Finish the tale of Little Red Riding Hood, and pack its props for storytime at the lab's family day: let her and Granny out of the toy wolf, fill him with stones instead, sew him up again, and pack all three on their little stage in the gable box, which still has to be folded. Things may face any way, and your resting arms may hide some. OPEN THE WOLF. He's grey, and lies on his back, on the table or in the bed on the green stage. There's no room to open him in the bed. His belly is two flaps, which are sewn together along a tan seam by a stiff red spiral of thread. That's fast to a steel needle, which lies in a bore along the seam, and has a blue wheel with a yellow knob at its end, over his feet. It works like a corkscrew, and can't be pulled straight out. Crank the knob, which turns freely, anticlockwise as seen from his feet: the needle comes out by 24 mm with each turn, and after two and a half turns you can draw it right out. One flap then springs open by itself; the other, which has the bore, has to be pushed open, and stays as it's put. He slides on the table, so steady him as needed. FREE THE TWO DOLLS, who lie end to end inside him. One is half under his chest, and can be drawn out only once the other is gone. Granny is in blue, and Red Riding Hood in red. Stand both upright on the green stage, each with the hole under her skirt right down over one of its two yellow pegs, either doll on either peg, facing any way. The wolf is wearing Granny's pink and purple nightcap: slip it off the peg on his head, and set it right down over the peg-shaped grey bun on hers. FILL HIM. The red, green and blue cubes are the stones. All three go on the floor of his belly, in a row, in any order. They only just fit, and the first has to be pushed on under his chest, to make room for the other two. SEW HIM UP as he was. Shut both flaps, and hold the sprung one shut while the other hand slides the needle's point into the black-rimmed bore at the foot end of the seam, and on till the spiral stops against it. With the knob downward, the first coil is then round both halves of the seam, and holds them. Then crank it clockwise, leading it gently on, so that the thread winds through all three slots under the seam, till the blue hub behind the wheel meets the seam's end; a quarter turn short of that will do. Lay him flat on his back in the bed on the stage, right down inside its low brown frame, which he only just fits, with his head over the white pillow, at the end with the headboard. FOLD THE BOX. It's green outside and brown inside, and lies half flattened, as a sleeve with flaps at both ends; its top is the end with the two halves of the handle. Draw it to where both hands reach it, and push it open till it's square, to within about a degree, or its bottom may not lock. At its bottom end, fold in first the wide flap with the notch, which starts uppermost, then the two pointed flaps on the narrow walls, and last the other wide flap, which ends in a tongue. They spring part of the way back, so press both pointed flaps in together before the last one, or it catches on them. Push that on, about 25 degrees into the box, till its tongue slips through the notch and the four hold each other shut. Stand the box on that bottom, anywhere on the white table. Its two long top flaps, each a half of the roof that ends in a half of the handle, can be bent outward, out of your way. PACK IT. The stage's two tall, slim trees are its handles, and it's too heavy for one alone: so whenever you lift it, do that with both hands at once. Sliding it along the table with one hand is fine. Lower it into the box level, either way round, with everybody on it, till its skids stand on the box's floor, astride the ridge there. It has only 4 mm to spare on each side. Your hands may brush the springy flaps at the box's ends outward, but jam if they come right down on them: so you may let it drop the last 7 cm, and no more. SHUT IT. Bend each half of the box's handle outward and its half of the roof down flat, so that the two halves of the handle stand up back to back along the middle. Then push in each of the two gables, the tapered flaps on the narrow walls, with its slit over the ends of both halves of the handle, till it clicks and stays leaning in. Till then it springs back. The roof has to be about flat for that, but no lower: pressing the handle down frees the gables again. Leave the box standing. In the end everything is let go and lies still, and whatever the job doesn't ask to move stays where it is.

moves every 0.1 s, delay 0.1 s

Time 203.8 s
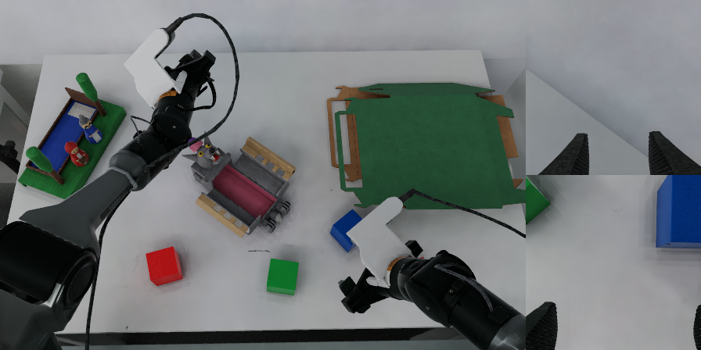C565 R541696299476593528577501564075 L472672390509539592571433522035

L540473495498515487500
L543472492497516486500
L537474492497514488500
L538476487494514487500
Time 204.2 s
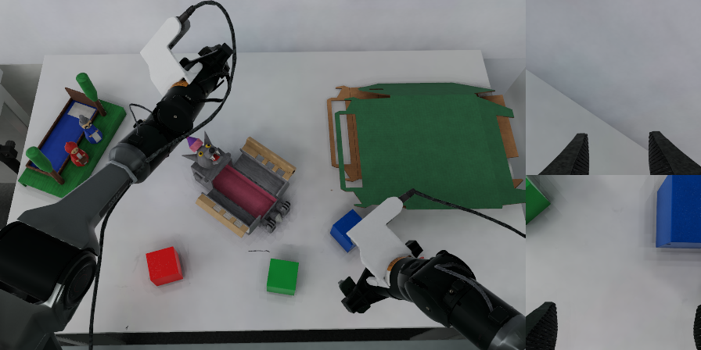C565 R541696299476593528577501564075 L483668389527541587566426514035

L540478483490515488500
L539483476484515490500
L536489471479514492500
L523497468476510497500
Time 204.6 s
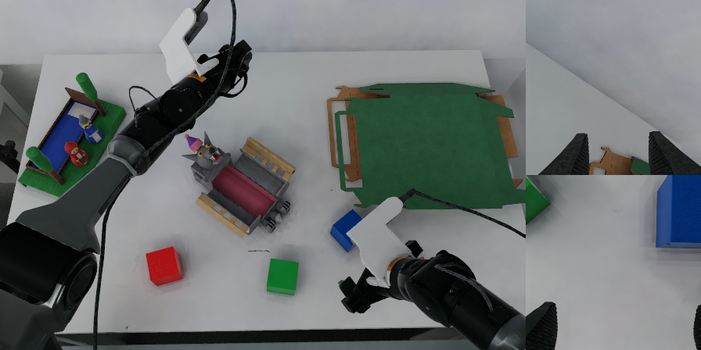C565 R541696299476593528577501564075 L494666384544549575561422514035

L514500468476506499500
L503503470476501502500
L495505471477498505500
L486508473479494508500
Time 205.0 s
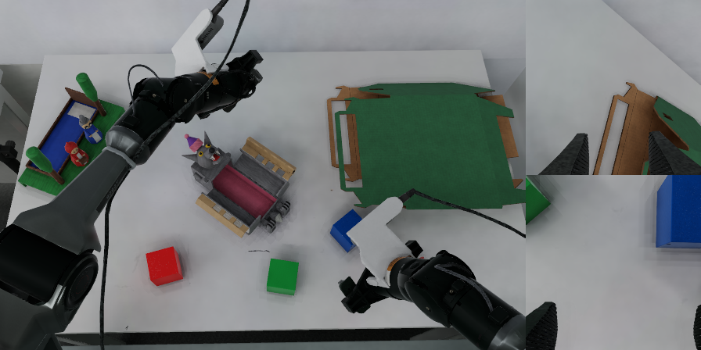C565 R541696299476593528577501564075 L497670374546569556567432530035

L479510475480491510500
L474511477481489511500
L471512477482488512500
L470513476484487512500
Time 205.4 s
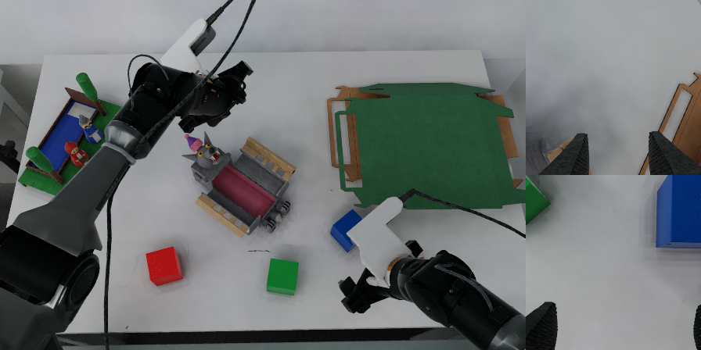C565 R541696299476593528577501564075 L488675367529585543573451548035

L472513477486487511500
L479510481489489508500
L482508482490491507500
L484508483490492506500
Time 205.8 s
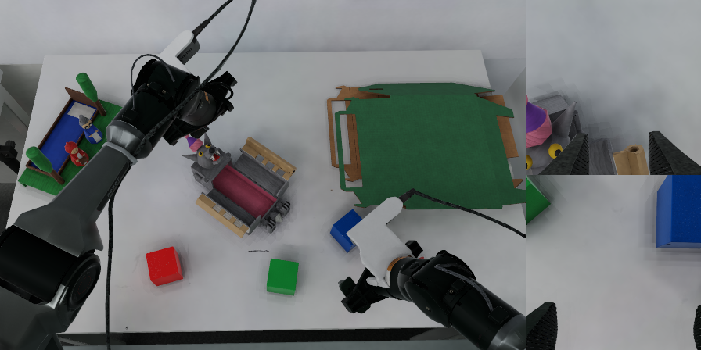C565 R541696299476593528577501564075 L479679363512593536572467562035

L485508483490493506500
L487508484491493505500
L489507486492494504500
L491506487493495503500
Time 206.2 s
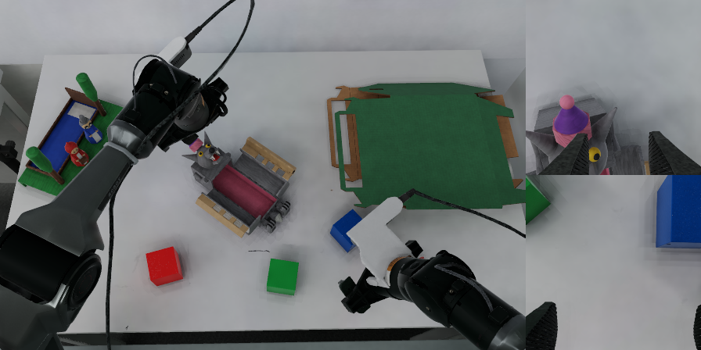C565 R541696299476593528577501564075 L475681360503595531570476567035

L492506487493495503500
L492507487493495503500
L491507486493495504500
L492507486493496503500
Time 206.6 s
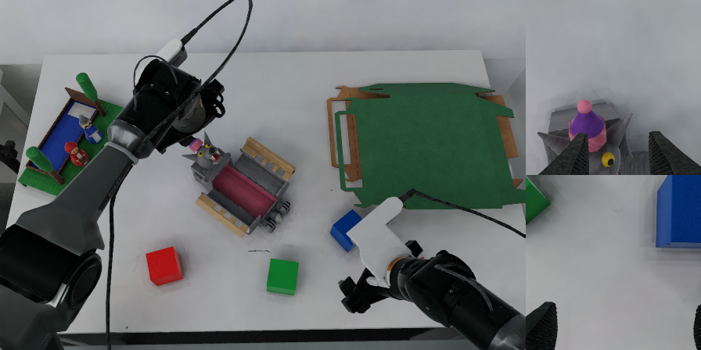C565 R541696299476593528577501564075 L473681359500596529568479570035

L494506487493496502500
L496505488494497502500
L496504489494497501500
L497504489494498501500
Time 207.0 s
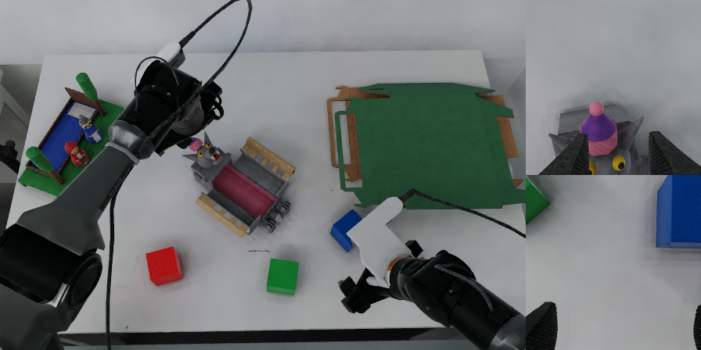C565 R541696299476593528577501564075 L472682359498596528568481571035

L497504489494498501500
L497503489495498501500
L497503489495498501500
L498503490495498501500
L498503490495498500500
L498502490495498500500
L498502490495498501500
L498502490495498501500
L498502490495497500500
L498502490495498500500
L498502490495498501500
L498502490495498501500
L498502490495497500500
L498502490495498500500
L498502490495498501500
L498502490495498501500
L498502490495498500500
L498502490495498500500
L498502490495498501500
L498502490495498500500
L498502490495498500500
L497502491495498501500
L496502491496498501500
L496502491496498501500
L497502491496498501500
L497501491496498500500
L497501491496498500500
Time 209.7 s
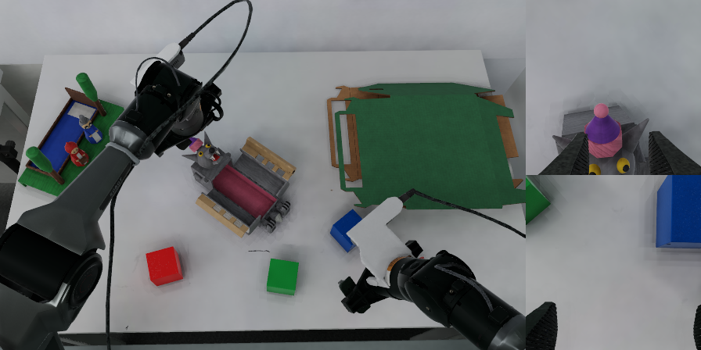C565 R541696299476593528577501564075 L471683358497596527568482571035

L497501491496498500500
L498501491496498500500
L498501491496498500500
L498500492496498500500
L498500492496498500500
L498500491496498500500
L499500491496498500500
L499500491496498500500
L498500491496498500500
L498500492496498500500
L498500492496498500500
L498500491496498500500
L498500491496498500500
L498501491496498500500
L498500492496498500500
L498500492496498500500
L498500491496498500500
L499500491496498500500
L499500491496498500500
L498500491496498500500
L498500492496498500500
L499501491496498500500
L500501490495498500500
L500501490495498500500
L499501491495497500500
L499501491495497500500
L499501490495498500500
L499501490495498500500
L499501490495498500500
L499501490495498500500
L499501490495498500500
L499501490495498500500
L499501490495498500500
L499501490495497500500
L500500492496498499500
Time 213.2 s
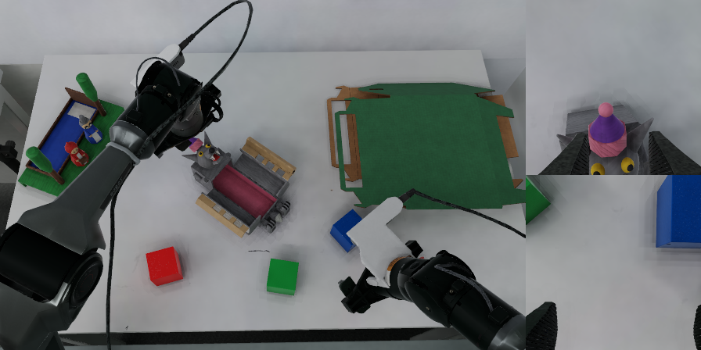C565 R541696299476593528577501564075 L471683358496597526567484572035

L500500495
L500500496
L500500497
L500500497
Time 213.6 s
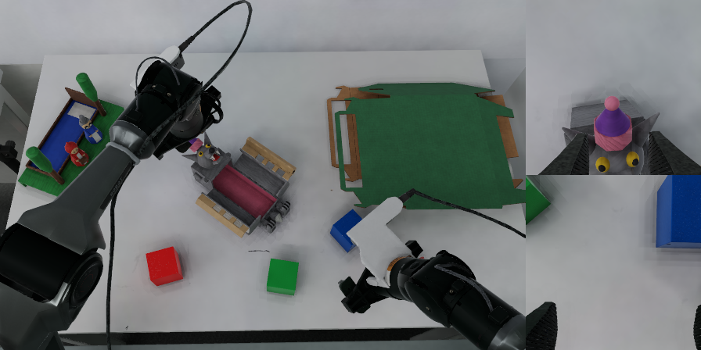C565 R541696299476593528577501564075 L471683357496597524567484573035

L500500497
L500500497
L500499497
L500499497
L500499498
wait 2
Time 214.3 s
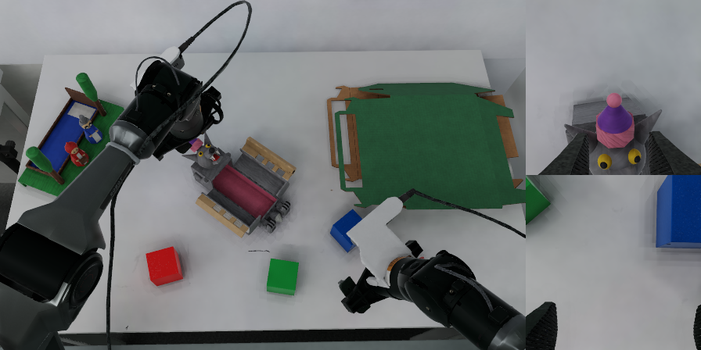C565 R541696299476593528577501564075 L471683356497597523567485573035

L500506500
L499512502
L499513502
L499515503
L499514503
L499514504
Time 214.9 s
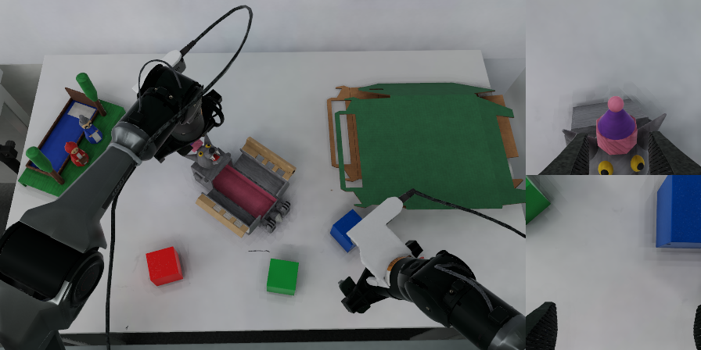C565 R541696299476593528577501564075 L471686356497597523567485573035

L498511503
L498510503
L498511503
L497512504
